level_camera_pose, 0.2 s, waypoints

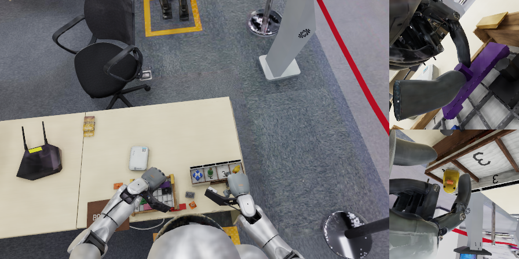R 134 1227 369, -9 97 21, -38 -23 89, 31, tips -51 145 34, -14 181 84, -19 120 31, -40 123 35, -59 115 34. L -177 1265 370, -11 98 18, -70 6 -71, 11, tips 45 -121 80, 40 -141 116, 16 -111 61, -1 -116 67, -23 -112 66. Camera 1305, -1 89 46, 100 2 0
R534807342491597521462477589031t500500500i500500500m500500500r500500500l500500500 L456816342489598518430506429011t500500500i500500500m500500500r500500500l500500500

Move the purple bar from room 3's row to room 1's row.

R534807342491597521462477589033 L456818343488598517430504428007
